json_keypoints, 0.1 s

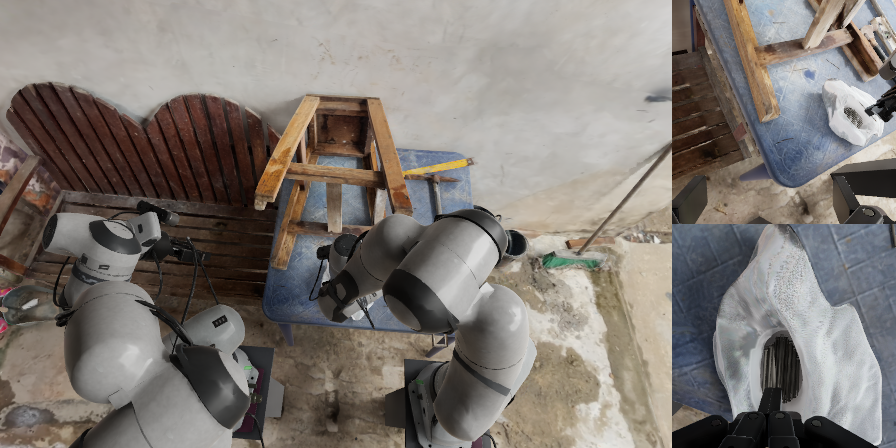R 282 -6 99, -1 1 -100, 35 -94 -2, 2. L 274 380 360, 28 -49 -83, -42 -83 35, 88. Camera -90 3 1292, 45 2 -89, 8 -100 2
{"right": {"points": [282.6, -7.4, 219.0, 277.8, 4.3, 99.1, 285.4, -15.9, 98.8]}, "left": {"points": [241.0, 438.9, 459.4, 251.3, 334.8, 379.5, 297.1, 425.2, 341.1]}}

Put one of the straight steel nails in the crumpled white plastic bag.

{"right": {"points": [280.0, 2.4, 203.5, 273.2, 10.6, 83.6, 279.2, -8.5, 83.6]}, "left": {"points": [241.0, 438.6, 459.5, 251.3, 334.5, 379.5, 297.1, 424.9, 341.2]}}
